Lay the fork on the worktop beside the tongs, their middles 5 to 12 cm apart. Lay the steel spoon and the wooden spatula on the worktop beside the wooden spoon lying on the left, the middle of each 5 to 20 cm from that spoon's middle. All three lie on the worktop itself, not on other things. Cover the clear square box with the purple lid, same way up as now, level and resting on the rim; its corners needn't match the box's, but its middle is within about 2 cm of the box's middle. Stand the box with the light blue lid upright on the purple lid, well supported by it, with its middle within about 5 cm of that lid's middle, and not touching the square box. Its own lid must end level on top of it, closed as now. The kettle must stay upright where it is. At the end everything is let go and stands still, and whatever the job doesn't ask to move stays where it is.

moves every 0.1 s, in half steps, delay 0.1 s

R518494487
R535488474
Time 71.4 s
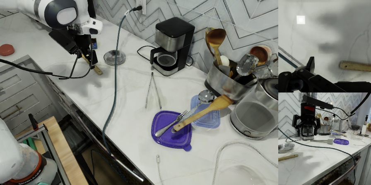C551 R439629397492600500428495569095e383537297

R571478445499498498500
R601466421497496497500
R627456399496494495500
R638446388494494496500
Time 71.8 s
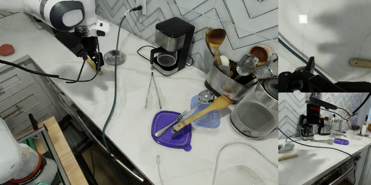C551 R449627391493600500428495569095e384537297

R642444383494492496500
R642446383494492496500
R643452386495492498500
R646458387495492498500
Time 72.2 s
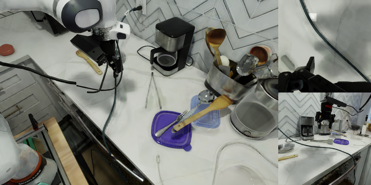C551 R471621373496600499426498568095e386537296

R649466391493492498500
R653472391493492498500
R656476392491492499500
R656478392491492499500
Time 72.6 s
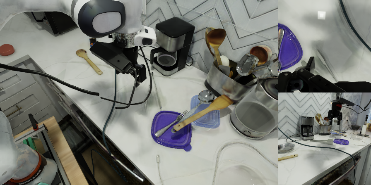C551 R492616356498600498425500566095e391537297

R658480391491492499500
R658482391492494501500
R660484391492494501500
R660486391492492501500
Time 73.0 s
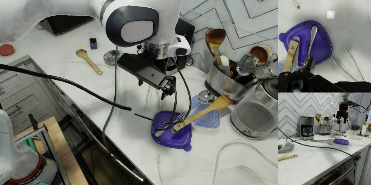C551 R514614339501600496424503565095e402538301

R651488401492492501500
R640488411492494501500
R619488430494494502500
R602488442496494501500
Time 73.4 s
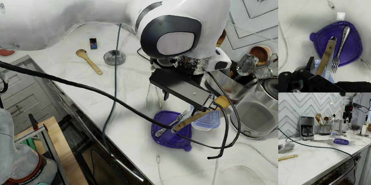C551 R535613323503600492423507563095e416542305

R581488459
R565488469
R550488479
R539490485
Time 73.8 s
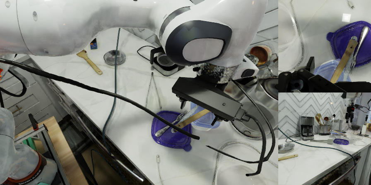C551 R546613315503599490422509562095e426546307

R525492493
R516492496
R509492501
R505492502
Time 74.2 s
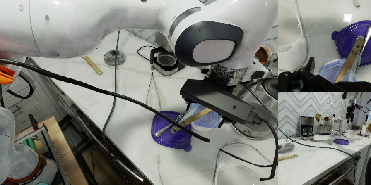C551 R550612314503599490422509561095e429548308

R503492501
R503494501
R502496499
hold
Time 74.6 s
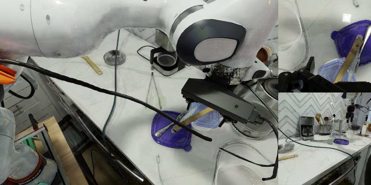C551 R550612314502600491421508561095e430549308

hold
hold
hold
hold
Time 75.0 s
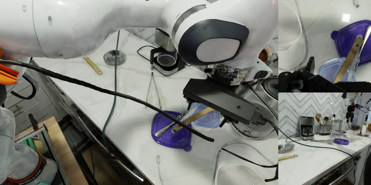C551 R551611314502600491421507561095e431549308

hold
hold
R511512517502506499460
R521524533502512499460
R543550563504524500460
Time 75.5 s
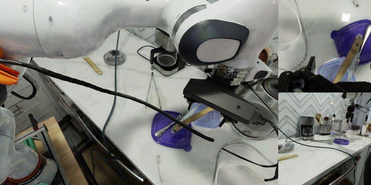C551 R551612314502600492421506561088e432550308

R564570589506536500460
R577582603506542500466
R585586607506544498476
R580576594504540499486
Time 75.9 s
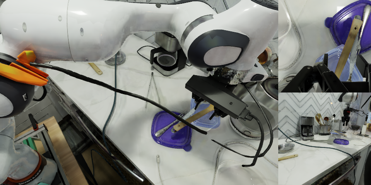C551 R556619324500600496429503570051e438555311

R573562581503536497500
R561544565503530497500
R547530551503526497500
R534518539502520499500
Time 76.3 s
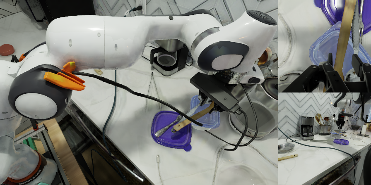C551 R566632337499600499442500582037e449567316

R526512531502516499500
R518506519500512500500
R512502510499510498500
R508500505499508498500
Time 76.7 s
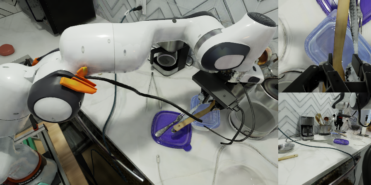C551 R569634342499600500446500584037e453572318

R503498503500508500500
R503496503500508500500
R503498503500508500500
hold
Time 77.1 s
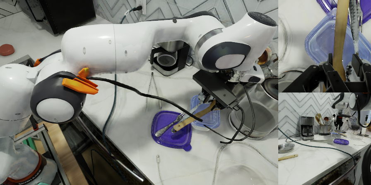C551 R570634342499600499448500585037e454573318

hold
hold
hold
hold
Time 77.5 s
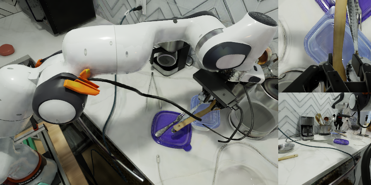C551 R570634342499600500450500586037e454574318

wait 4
R498514494
R497528493
R497540493
R499546492
R502542495
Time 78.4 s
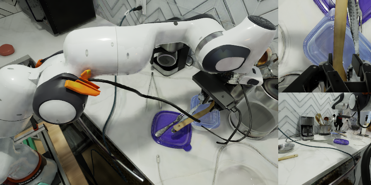C551 R569637342498600500450499587037e455574318

R503536497
R503528497
R502524499
R502520499
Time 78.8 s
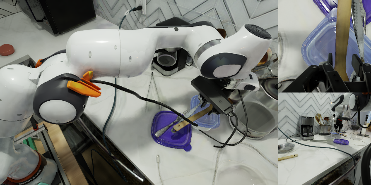C551 R569642341497600500451499587037e455574318

R502518499
R501514497
R501512497
R501510497
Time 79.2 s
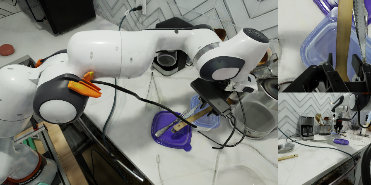C551 R569644341497600500451499587037e455574318

R502506499
R502504499500498494500
R502504499500498494500
hold
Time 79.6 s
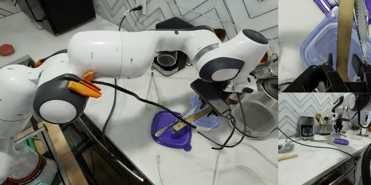C551 R570645342498600500451499587037e454574318

R495502498
R492500496
R492500495
R493500494
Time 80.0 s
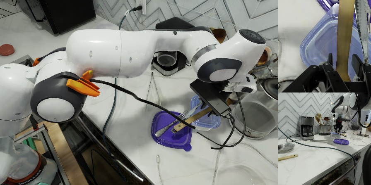C551 R570645342500600500450500587037e453573318

R496500495
hold
hold
hold
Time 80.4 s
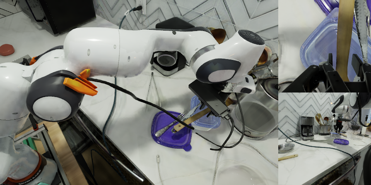C551 R569645341500600500450500587037e452571318

hold
hold
R504500500500500500464
R504500500500500500464
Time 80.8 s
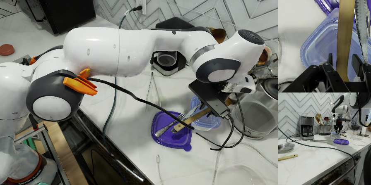C551 R569645341500600500450500587036e452571318

R503500501500500500467
R503500501500500500477
R503500501500500500478
R503500501500500500478
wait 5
R508498493500492500490
R511494485500484500490
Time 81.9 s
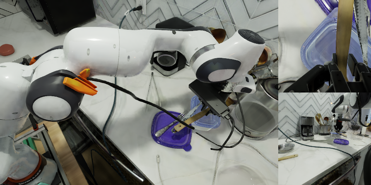C551 R569645341500600500449500586023e453571318

R513486482501484502490
R510478481501486502490
R503454486499492503490
R500432494500496504490
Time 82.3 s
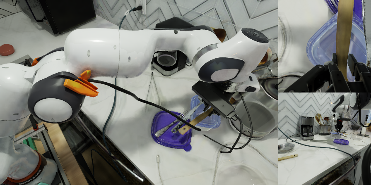C551 R571642339501600500443501582023e453572318

R497442497
R499464496
R500490496
R500504494
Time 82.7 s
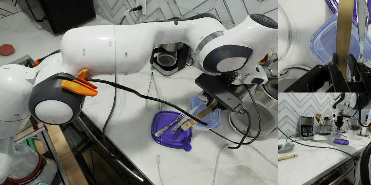C551 R571634339501600500442501582023e454573317

R498508494
R499504496
hold
R498494501
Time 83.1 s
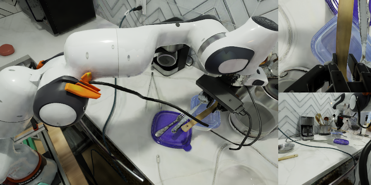C551 R572635339500600499442500582023e455575317

R496494501
R496496501
hold
hold
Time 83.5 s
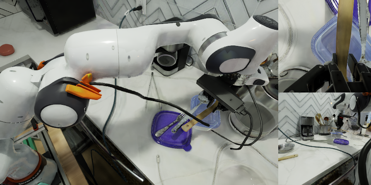C551 R572635339499600499442500582023e455575317

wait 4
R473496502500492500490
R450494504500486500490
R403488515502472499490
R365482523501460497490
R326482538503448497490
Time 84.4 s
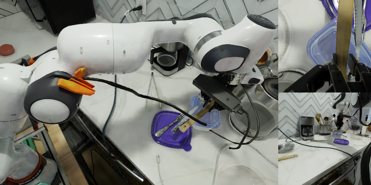C551 R566634340499600499436500577023e450568317

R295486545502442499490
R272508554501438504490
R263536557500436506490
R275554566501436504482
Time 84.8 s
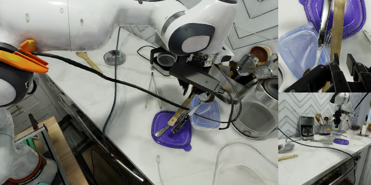C551 R544626350501600499418501557015e431551315

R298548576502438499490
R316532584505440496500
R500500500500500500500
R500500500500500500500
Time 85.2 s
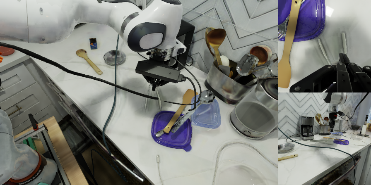C551 R514632364497600497405498530001e414542311

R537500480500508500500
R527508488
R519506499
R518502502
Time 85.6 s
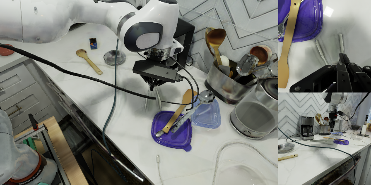C551 R514632362497600497405498531001e412542310

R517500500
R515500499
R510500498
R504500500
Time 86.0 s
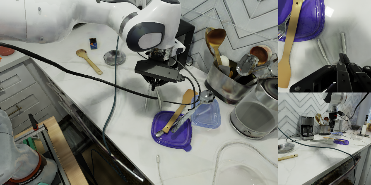C551 R516632362497600497405498532001e414542311

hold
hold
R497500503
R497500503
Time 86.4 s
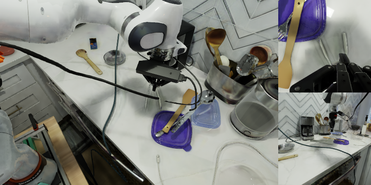C551 R517632362497600497405498532001e414542311

R511500485502508499538
R527502464502516499538
R555502430503532497535
R578504407503546497525
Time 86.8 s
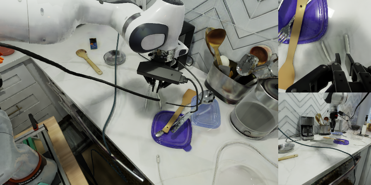C551 R519632359497600497406498534019e415543311

R594506396505554496515
R600508396505556496505
R591510412505550496500
R581510427505544496500
